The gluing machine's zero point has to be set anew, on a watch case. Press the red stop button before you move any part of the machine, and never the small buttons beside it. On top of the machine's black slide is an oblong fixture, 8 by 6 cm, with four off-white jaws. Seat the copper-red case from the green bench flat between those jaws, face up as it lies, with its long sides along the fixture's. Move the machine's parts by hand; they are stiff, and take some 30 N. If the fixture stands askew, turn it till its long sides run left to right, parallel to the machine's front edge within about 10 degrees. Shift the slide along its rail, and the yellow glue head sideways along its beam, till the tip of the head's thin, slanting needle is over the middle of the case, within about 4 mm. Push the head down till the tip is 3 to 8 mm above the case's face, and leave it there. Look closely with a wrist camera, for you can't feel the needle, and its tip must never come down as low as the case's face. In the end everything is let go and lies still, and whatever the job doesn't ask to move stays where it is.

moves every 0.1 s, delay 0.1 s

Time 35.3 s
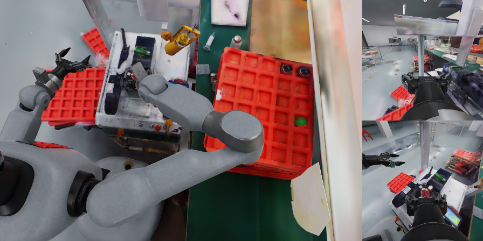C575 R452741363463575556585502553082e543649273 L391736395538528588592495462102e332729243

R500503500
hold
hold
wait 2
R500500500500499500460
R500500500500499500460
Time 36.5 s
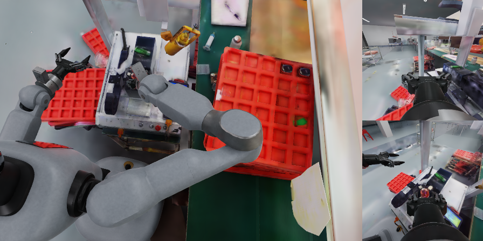C575 R452742363463575556585502553059e543649274 L391736395538528588592495462102e332729243

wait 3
R500499500500498500490
R499499500500497500490
R499499499500495500490
R499499499500493500490
R499499499500491500490
R499499499500489500490e498488504
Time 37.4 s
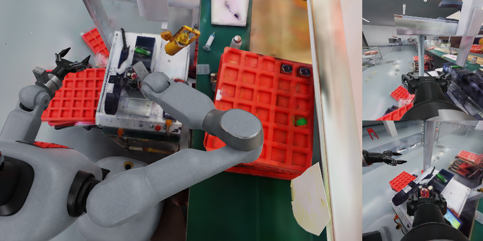C575 R452742363458575552579502561059e543648274 L391736395538528588592495462102e332729243

R499499499500486500490e497487505
R499499499500485500490
R499499499500485500490
R499499498500485500490
R499499498500485500490
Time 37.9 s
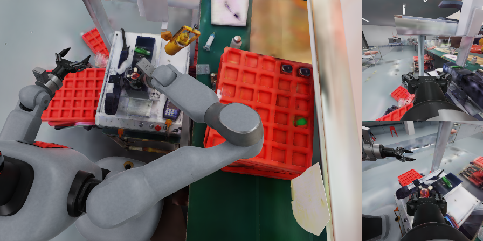C575 R451742362447574541563502578059e541644276 L391736395538528588592495462102e332729243

R499499498500485499490
R500499498500485499490
R500499498500484500490
R500499498500484500490
R500499498500485500490
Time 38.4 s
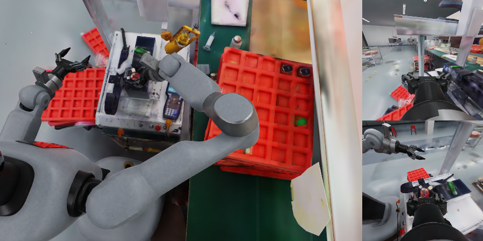C575 R451742362438574525539502592059e538642282 L391736395538528588592495462102e332729243

R500499498500485500490e493504512
R500499498500485499490e492505512
R500499499500489500490
R500499499500492500490
R500499500500495500490
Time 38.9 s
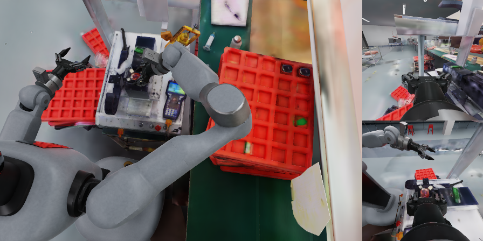C575 R452742361434574510517502598060e535643287 L391736395538528588592495462102e332729243

hold
hold
hold
hold
R500499500500500500522 L509493500498508503460
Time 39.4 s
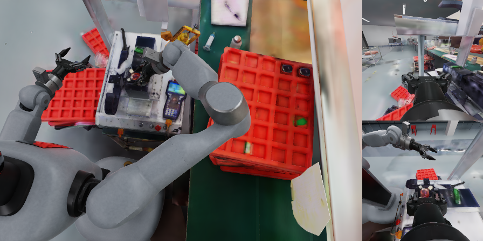C575 R452742361434575508515502599060e534643289 L391736395538528588592495462102e331729244

R500499500500500500522 L518486500496515506460
R500499500500500500519 L519477503497518506460
R501500500500500500506 L520479502497518506464e458485549
L519481502497517507476e458480553
L520484501496518507488
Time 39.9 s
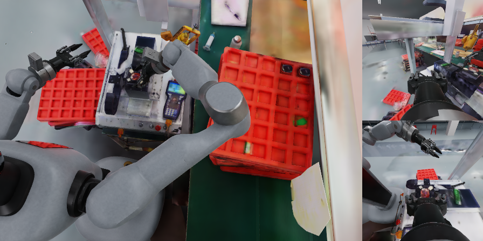C575 R451742361434574508514502599080e534643289 L400729395557538572578499438045e316724262

L520484501496518507500
L518484503496518507500e447441568
R509488499 L516486503496517508500e462441564
R517476498 L516487503496516508500
R514479501 L510493502498510505500
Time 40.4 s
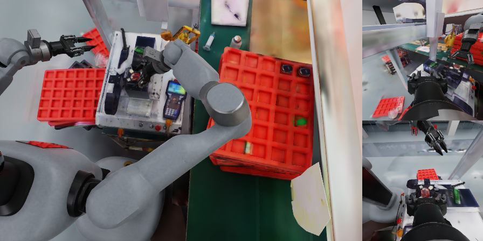C575 R454739360434574507514503599080e535642287 L412720394573551547553501415037e296701293

R512485494500505501500 L509492503498511505500
R514485487500508503500 L516490499495516506500e502462543
R515488483502513504500 L516481507496516507500e508457549
R510495480502517505500 L515485506496517507500
R506499473501518507500e523516445 L517485505496517507500
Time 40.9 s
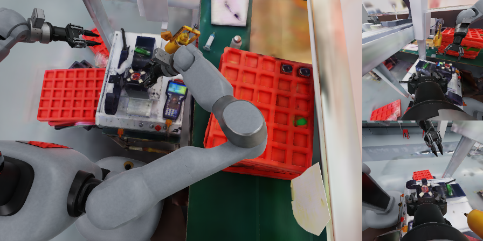C575 R462732356433571523532500595080e544640270 L422713392576562518524499403037e298683315

R506500474502518507500e519518443 L517484506496516507500
R504503475502518507500 L510490505497509504500e515476525
R501504476501517507500 L501497506e501483508
R499507477502517507500 L496504504
R498510479503517507500
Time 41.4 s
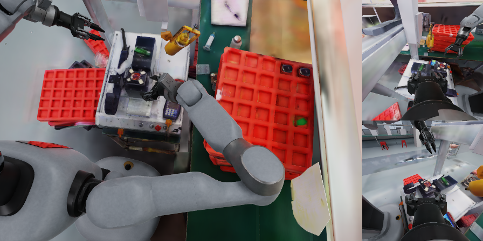C575 R465733346438561549562500578080e551646246 L426710393574567504510496401037e305673328

R495513481504517507500
R494514483506517506500 Le495489500
R491517484506516506500 Le494487500
R489519484506516506500 L497501501
R488521486506516506500e498522510
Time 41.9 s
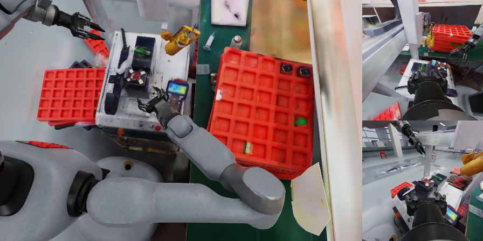C575 R465738341451548573582499557080e551652237 L426709393574567505510496401037e305671328

R486522485505515506500e497528519
R487521488505514506500 Le495486500
R487518490504512505500 Le495484501
R490517490503509503500
R493510493501504502500
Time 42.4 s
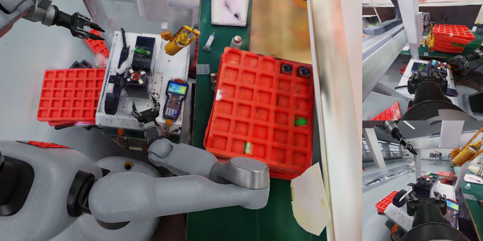C575 R460747337469535589595501532080e549664246 L426710393574567505510496401037e304667328

R495510495501504502500
R497508497502506502500 Le496486501
R494510495502505502500 Le496484501
R495507497502505502500
R496508497502506502500
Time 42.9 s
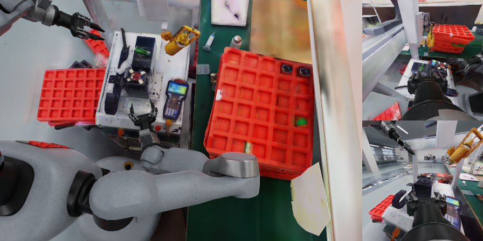C575 R458751335477530593597503523080e546673252 L426709393574567505510496401037e303664329

R496506497502505502500e493520501
R496505497e496512497
R499503499 Le497490500
Le498491500
hold
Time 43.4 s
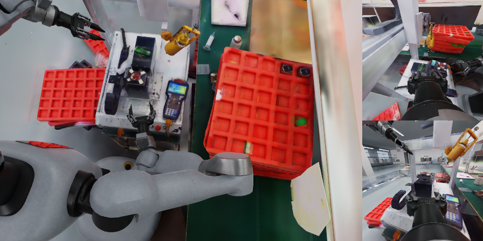C575 R457753335482528594598504518080e544679253 L426709393574567505510496401037e303663329

hold
hold
hold
hold
hold
hold
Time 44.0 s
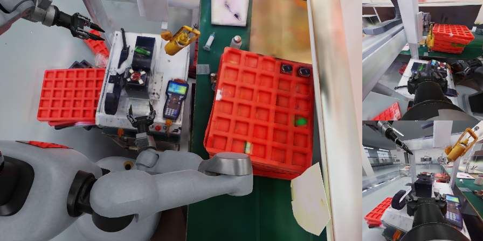C575 R457753335482528594598504518080e544679251 L426710393574567505510496401037e303662329

hold
Re500505486
Re500510472
R503501499e499512465
R502500500e498513463
R502501499e496514460
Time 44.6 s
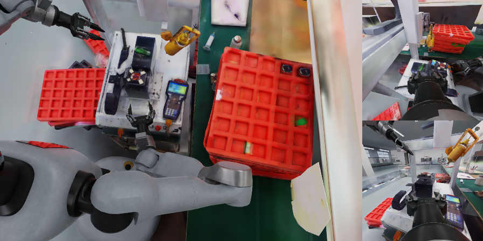C575 R456752335482527594598505518080e543683243 L426710393574567505510496401037e302662329

R503503497e494514457
R504503497e492515455
R504502498e489515453
R505502499e486517450
R505502499e482519446
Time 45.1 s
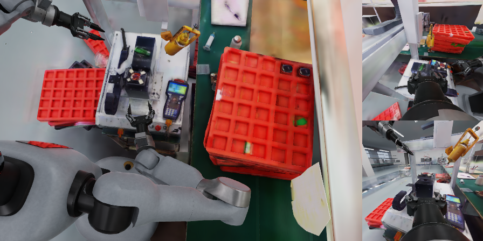C575 R456752335481527594598505518080e541688231 L426710393574567505510496401037e302662329

R506502498e478520444
R506503498e474521442
R509504498e471520441
R511505497e468520440
R514506496498502498500e465519439
